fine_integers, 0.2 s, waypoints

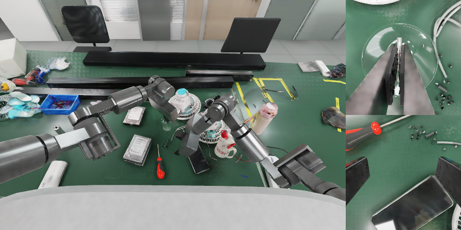R 448 -34 111, 11 35 -93, 96 -27 1, 74. L 637 29 73, 14 -15 -98, -71 -71 0, 3. Base. Head 0 52. Camera 59 2 821, 63 0 -77, 1 -100 1
44796,-3372,11087,-23020,-17490,-4504,7371,63748,2945,7271,28133,-11657,2873,287,0,0,0,10,9083

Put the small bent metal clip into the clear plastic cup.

44794,-3382,11079,-23034,-17475,-4507,7213,63669,2906,5291,28119,-11627,2852,0,-1,1,1,2,9068
